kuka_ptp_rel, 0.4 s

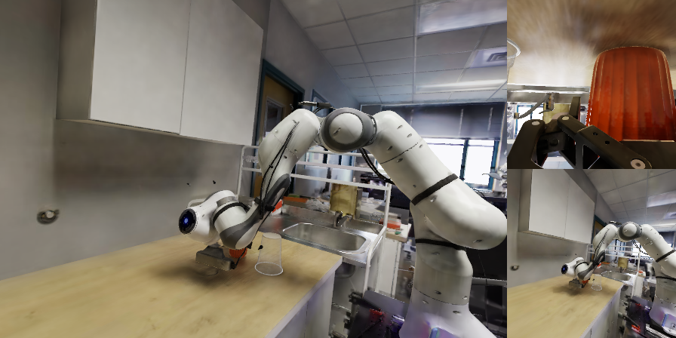R joints 22 42 -3 -100 -62 102 140, 621 -15 50, 10 -90 -43, 99 11 0, 88. Camera 85 759 389, 54 -84 -5, -83 -55 9

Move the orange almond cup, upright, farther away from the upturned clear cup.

PTP_REL {A1 0.00, A2 -0.07, A3 0.06, A4 -0.15, A5 -0.11, A6 0.10, A7 0.24}
GRIP(40.4)
